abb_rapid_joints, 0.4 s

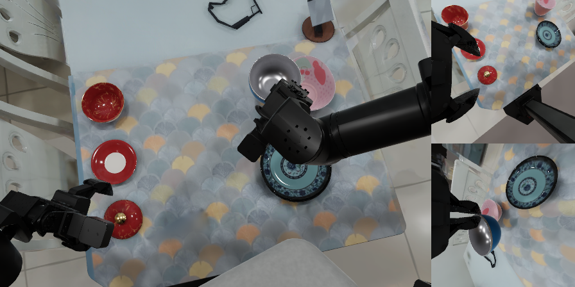R joints 74 -148 -47 -120 14 57 65, 492 -226 170, 40 -37 -84, 76 65 8, 4. L joints -54 85 -79 -128 -2 9 -57, 305 254 130, -1 -31 -95, -86 49 -15, 92. Camera 180 31 1091, 24 -5 -97, -20 -98 0
T_ROB_R: MoveAbsJ [74.2,-147.7,-46.9,-119.6,14.3,57.0,64.8], vmax, fine, tool0;
T_ROB_R: g_MoveTo 3.8;
T_ROB_L: MoveAbsJ [-53.8,85.3,-78.9,-127.7,-2.0,8.9,-57.0], vmax, fine, tool0;
T_ROB_L: g_MoveTo 92.4;

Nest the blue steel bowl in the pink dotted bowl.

T_ROB_R: MoveAbsJ [70.2,-134.9,-38.8,-119.0,17.6,46.2,58.6], vmax, fine, tool0;
T_ROB_R: g_MoveTo 0.0;
